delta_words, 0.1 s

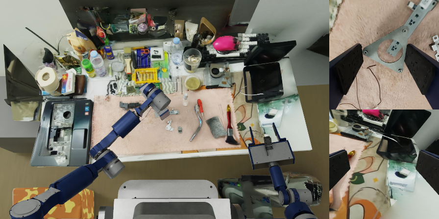R 413 1127 329, -1 37 93, 96 -26 11, 86. L -31 1226 455, 7 99 12, 60 5 -80, 55. Camera 1264, 0 94 35, 100 0 0

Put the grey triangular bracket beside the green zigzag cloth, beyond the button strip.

R right 0 tipaway 0 L left 8 up 2 away 23 tipaway 1 ccw 11 tipright 2 close 5
